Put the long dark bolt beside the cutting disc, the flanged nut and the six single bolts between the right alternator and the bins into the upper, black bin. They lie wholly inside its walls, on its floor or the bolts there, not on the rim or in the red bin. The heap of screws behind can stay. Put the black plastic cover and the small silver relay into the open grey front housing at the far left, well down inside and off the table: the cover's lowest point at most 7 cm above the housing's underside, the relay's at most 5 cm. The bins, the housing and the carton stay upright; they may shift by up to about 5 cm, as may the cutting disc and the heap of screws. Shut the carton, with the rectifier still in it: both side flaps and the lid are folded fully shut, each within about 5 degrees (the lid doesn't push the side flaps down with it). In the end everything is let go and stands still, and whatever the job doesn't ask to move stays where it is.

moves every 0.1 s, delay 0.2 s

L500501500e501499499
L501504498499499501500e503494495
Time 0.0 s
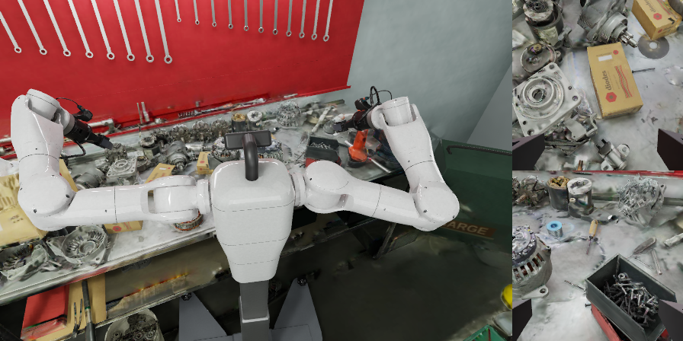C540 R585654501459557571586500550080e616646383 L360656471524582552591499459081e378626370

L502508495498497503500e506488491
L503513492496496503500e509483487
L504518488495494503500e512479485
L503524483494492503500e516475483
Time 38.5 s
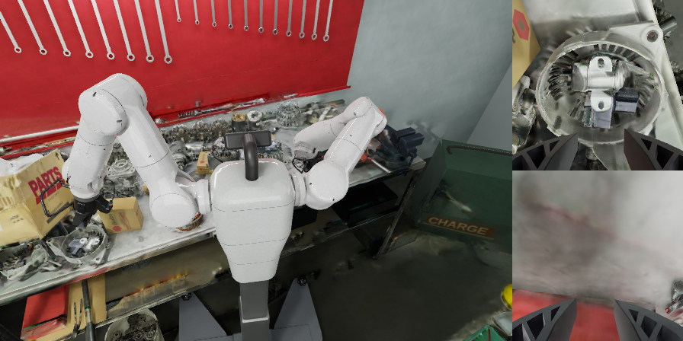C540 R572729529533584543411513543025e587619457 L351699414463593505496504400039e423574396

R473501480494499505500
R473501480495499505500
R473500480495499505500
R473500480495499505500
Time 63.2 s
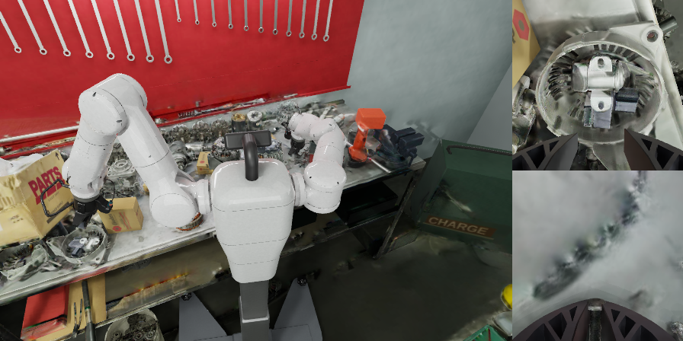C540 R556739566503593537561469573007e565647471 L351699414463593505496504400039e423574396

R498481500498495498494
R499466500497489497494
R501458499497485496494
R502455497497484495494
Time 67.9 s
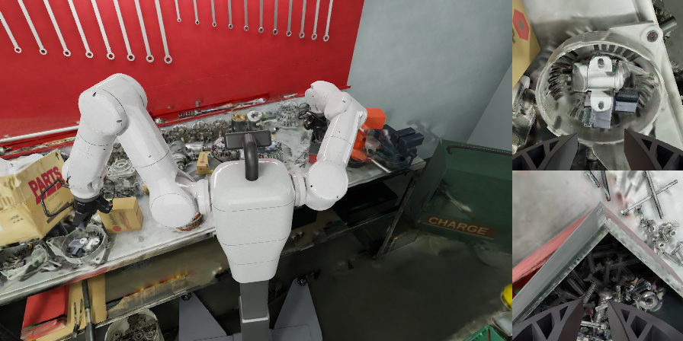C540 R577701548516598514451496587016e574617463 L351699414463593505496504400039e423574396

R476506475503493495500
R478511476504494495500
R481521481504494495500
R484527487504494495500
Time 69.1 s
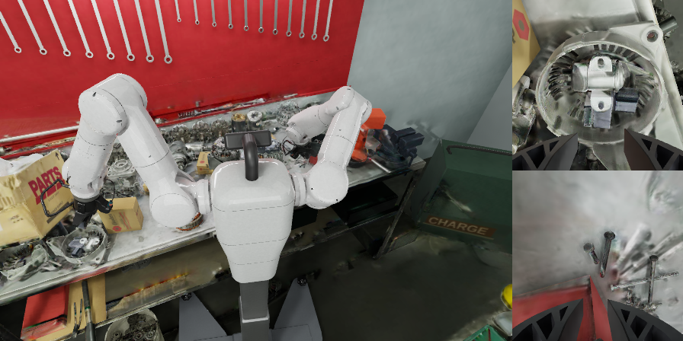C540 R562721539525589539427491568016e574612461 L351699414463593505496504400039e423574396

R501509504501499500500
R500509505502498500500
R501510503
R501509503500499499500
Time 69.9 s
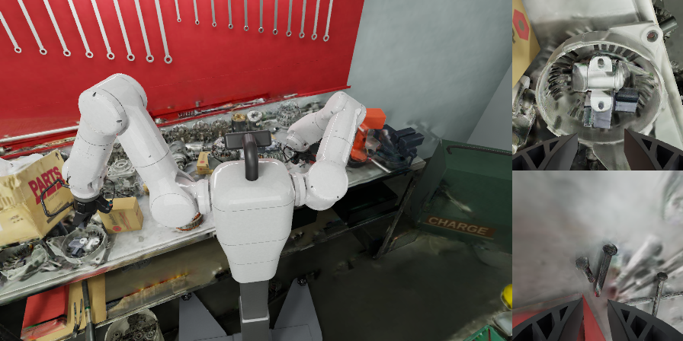C540 R563730543525587543424490564016e572618464 L351699414463593505496504400039e423574396

R500506502
R499504502
R499502501
R498500501
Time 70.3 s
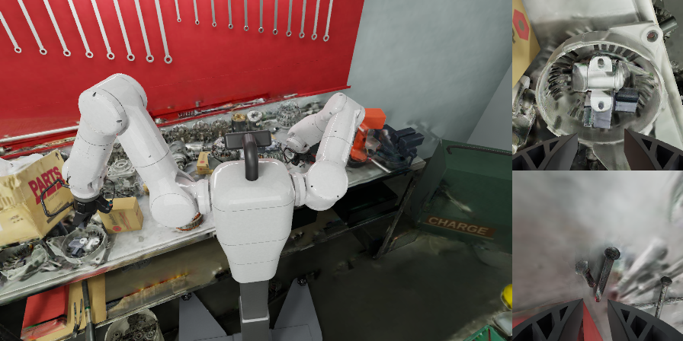C540 R564732543525586544423490563016e572619465 L351699414463593505496504400039e423574396

hold
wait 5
R501505504501499500500
R501509508
R502514508
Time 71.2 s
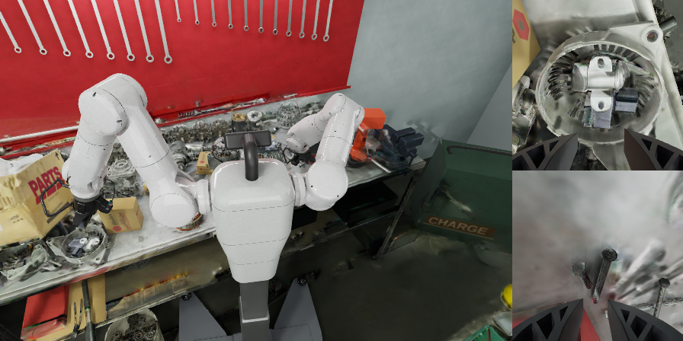C540 R563732544524586545423490563016e571620466 L351699414463593505496504400039e423574396

R501516508
R501514504
R500509501
R499505501500500500492
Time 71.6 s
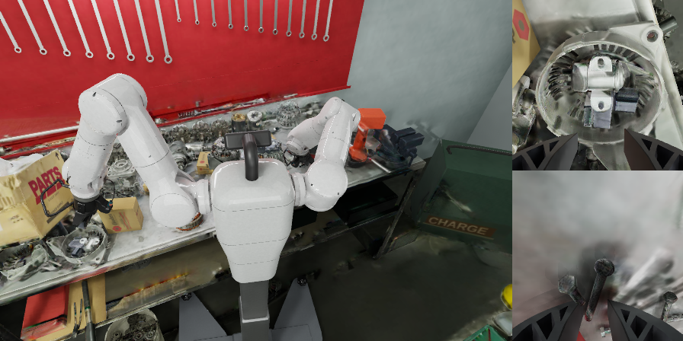C540 R564738547524586545422489562016e570625468 L351699414463593505496504400039e423574396

R500503500500500500492
R500503498500500500487
R500503498499500500492
R500503498
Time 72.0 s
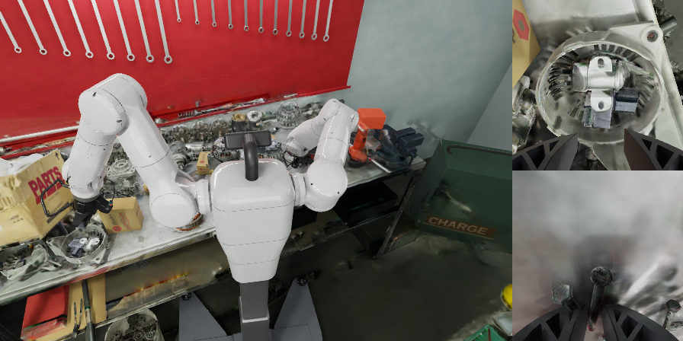C540 R564739548525585546422489562006e569626468 L351699414463593505496504400039e423574396

R500502498
R497491493
R494480489498499501497
R492461488497499503497
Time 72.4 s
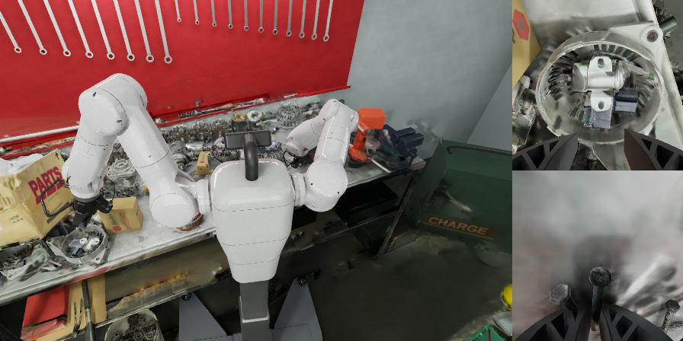C540 R563739547524586545422490562004e569625468 L351699414463593505496504400039e423574396

R492449485497499503497
R493443487497499503497
R494444488496498504497
R502443495496499503497
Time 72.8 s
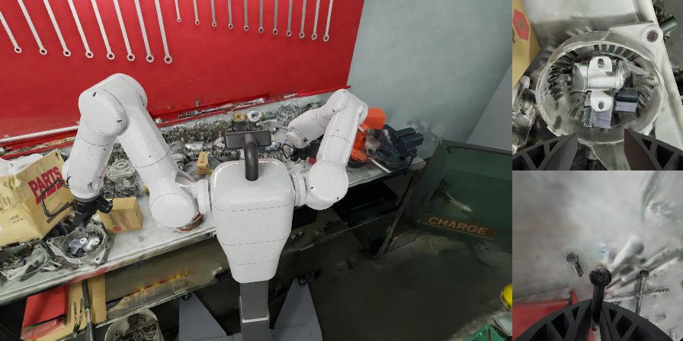C540 R560723541521589541421490561004e573614462 L351699414463593505496504400039e423574396

R508443501495501502497
R517456512496502501497
R522468520497502501497e504502499
R527483521496502500497e502511507
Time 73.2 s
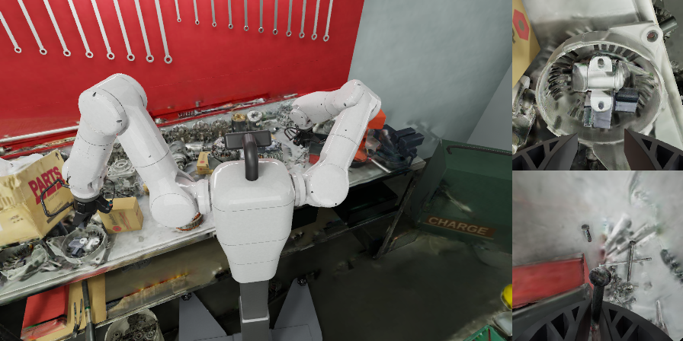C540 R561702539517593533421493561004e577604454 L351699414463593505496504400039e423574396

R527491522496502501497
R527503520496502500497
R528509519497502500497
R523515513
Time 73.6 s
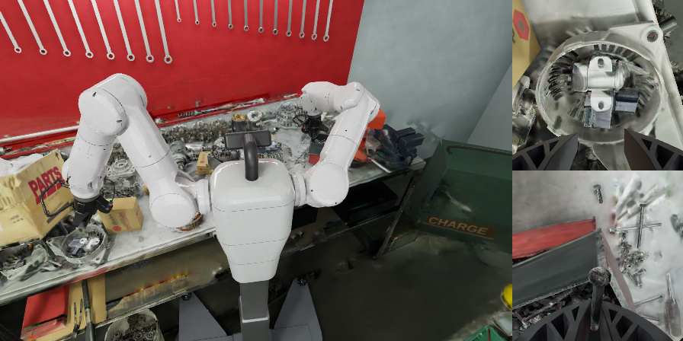C540 R571696546517595526422497562004e577608456 L351699414463593505496504400039e423574396

R518516510499500500497
R514515506
R509508504
R506506502
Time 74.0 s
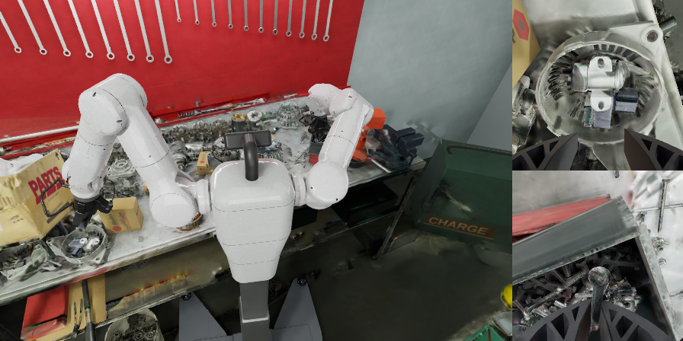C540 R579702551517596523422499562004e576614461 L351699414463593505496504400039e423574396

R506508502
R507509501499500499497
R507507501
R505505502
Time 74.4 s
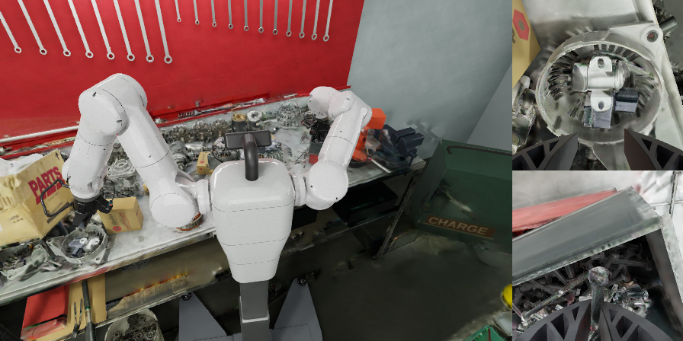C540 R581706552517596523422499562004e576617462 L351699414463593505496504400039e423574396

R504504502
R504504502
R504504502
R504504501
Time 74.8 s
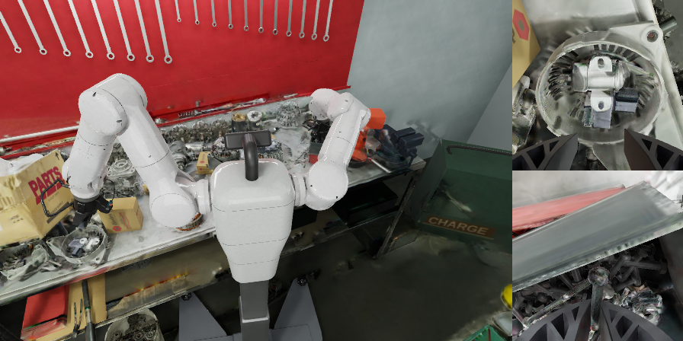C540 R583708553517596522422500562004e575619463 L351699414463593505496504400039e423574396

R502502501
hold
hold
hold
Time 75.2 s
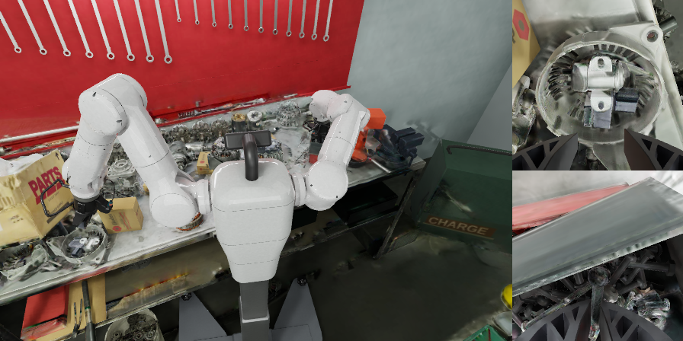C540 R583710553517596522422500562004e575620464 L351699414463593505496504400039e423574396

hold
R501499500500500500514
R501499500500500500514
R495490495500498499510
R489482490500497498500
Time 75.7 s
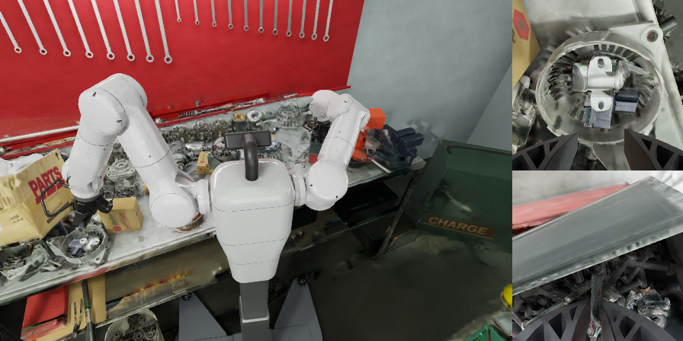C540 R583710553517596522422500562011e575619463 L351699414463593505496504400039e423574396

R482476484500494498500
R479475479500492497500
R479480477501493498500
R480486476502493499500
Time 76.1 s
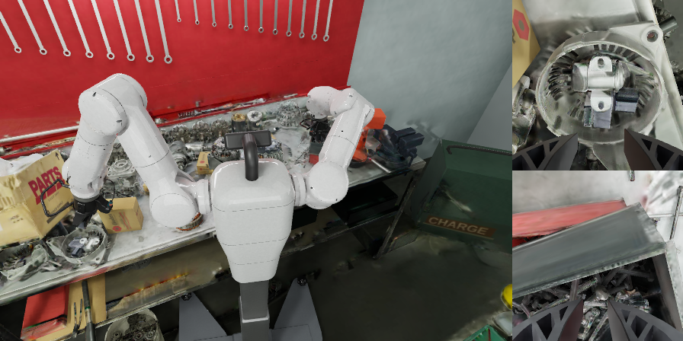C540 R578702548519595524418502557016e577613459 L351699414463593505496504400039e423574396

R483500475502493499500
R483511477503494499500
R486523483502495500500
R488528490501495500500
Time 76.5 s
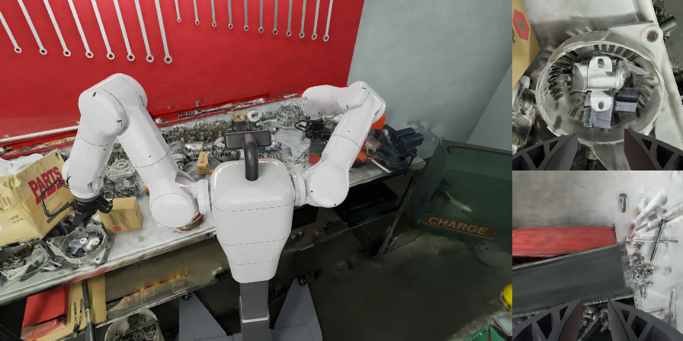C540 R571699540519594529413503549016e580605453 L351699414463593505496504400039e423574396

R491532495501496500500
R492533497501496500500
R493533499501497500500
R494533501501497500500
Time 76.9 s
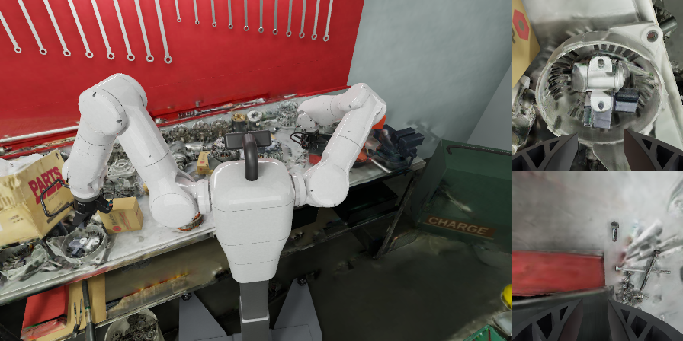C540 R566709537517593534410501543016e581607453 L351699414463593505496504400039e423574396

R496520500
R497516501
R496518504501499500500
R496520502
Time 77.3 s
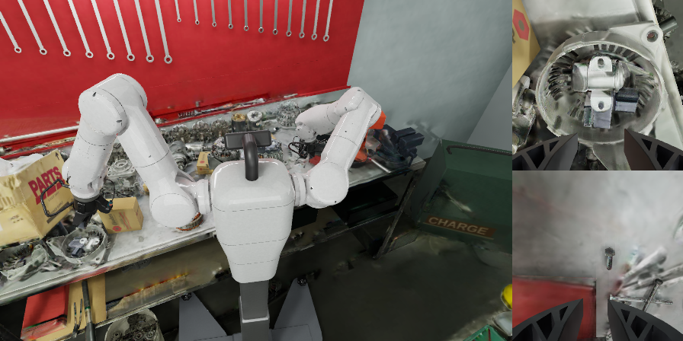C540 R564720537516592535408501540016e580612457 L351699414463593505496504400039e423574396

R497511501
R497508502501499500500
R497509503e502508503
R498510501
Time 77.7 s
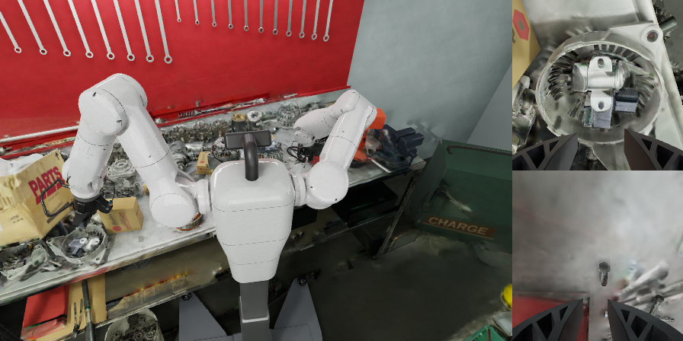C540 R563726538516592536408500539016e578615460 L351699414463593505496504400039e423574396

R499508501500499500500
R499506502
R499506501
R498505501
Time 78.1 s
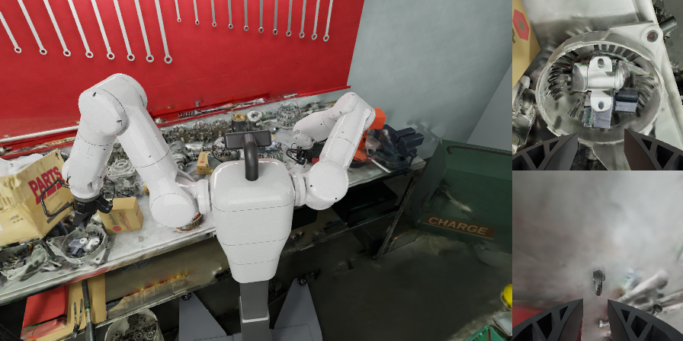C540 R562730539516592537407501538016e578618461 L351699414463593505496504400039e423574396

R498505501
R498505502501499500500
R499503501
hold
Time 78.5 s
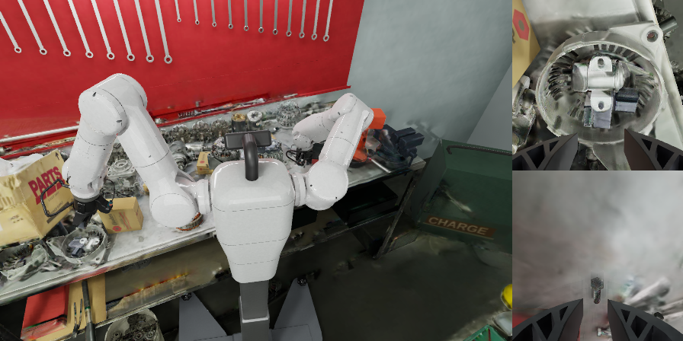C540 R562731539516592537407501538016e578619462 L351699414463593505496504400039e423574396

hold
hold
R501505501
R502510503
R502515504500501500500
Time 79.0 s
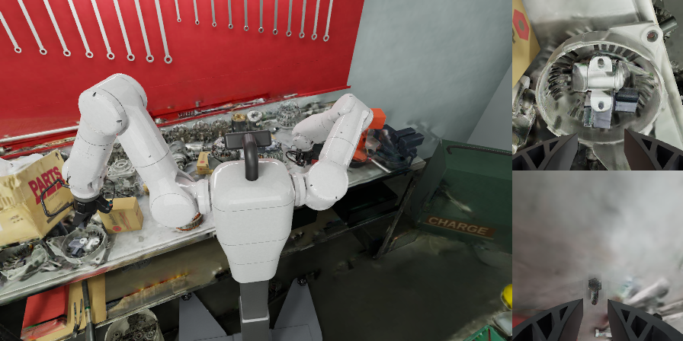C540 R562732540515591538407500537016e577620463 L351699414463593505496504400039e423574396

R501517504
R500513502
R500508501
R499504501500500501492
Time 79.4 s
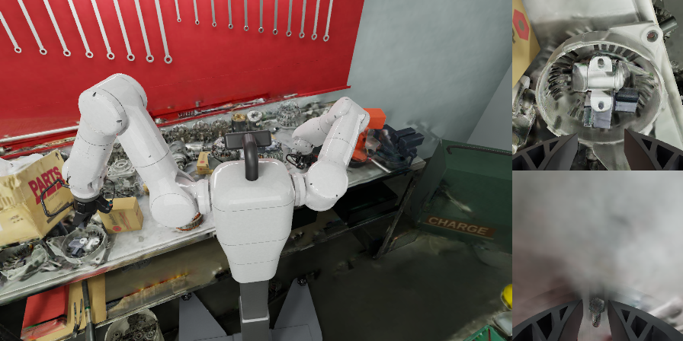C540 R563738541516591538407500538016e576623464 L351699414463593505496504400039e423574396

R499502500500500500492
R499502499500500500487
R499502499500500500491
R499502498
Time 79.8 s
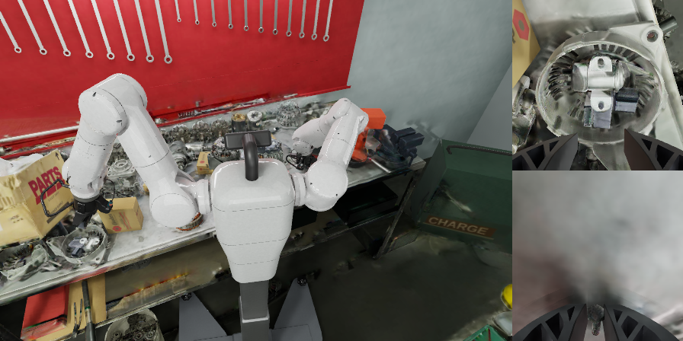C540 R563739542516591538407500538007e576625465 L351699414463593505496504400039e423574396

R499502498
R501490495498501501500
R503478491496502502496
R507459491495504503496
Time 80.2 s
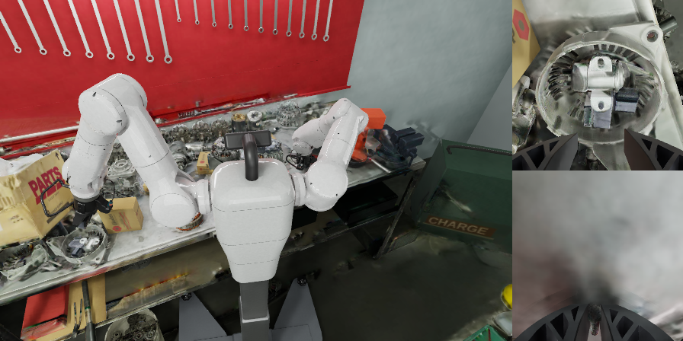C540 R563739541515591538407500538005e576624464 L351699414463593505496504400039e423574396

R509448490494506503496
R511442492494507504496
R511443493493507505496
R515444500495506504496
